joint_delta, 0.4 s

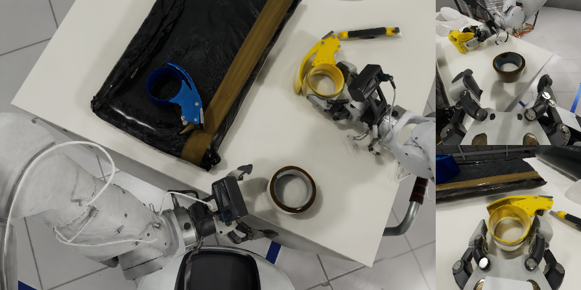R joints 1 -41 -36 -71 -12 -23 -32, 573 -188 37, 60 77 -20, 79 -61 0, 91. L joints 158 86 -112 -121 -26 25 67, 306 -69 71, 41 -89 -19, -91 -42 0, 119. Camera 231 15 760, 24 2 -97, 8 -100 0

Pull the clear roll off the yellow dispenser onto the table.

R515513500478502503513479 L478498482483469505468501
